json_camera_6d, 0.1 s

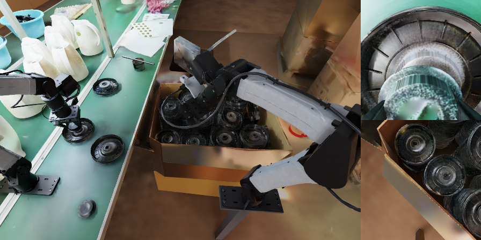R 50 -28 644, -30 31 90, 76 -50 42, 98. L -463 21 799, -4 57 82, 98 -14 14, 47. Camera 672, 0 -65 -76
{"right": {"position": [0.050, -0.028, 0.644], "rotation": [-0.577, -0.812, 0.086, 0.761, -0.496, 0.419], "gripper": 0.098}, "left": {"position": [-0.463, 0.021, 0.799], "rotation": [-0.195, -0.807, 0.558, 0.980, -0.137, 0.144], "gripper": 0.047}}

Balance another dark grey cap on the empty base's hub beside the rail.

{"right": {"position": [0.050, -0.028, 0.645], "rotation": [-0.577, -0.812, 0.085, 0.761, -0.496, 0.418], "gripper": 0.098}, "left": {"position": [-0.460, 0.025, 0.804], "rotation": [-0.156, -0.816, 0.557, 0.987, -0.113, 0.110], "gripper": 0.035}}
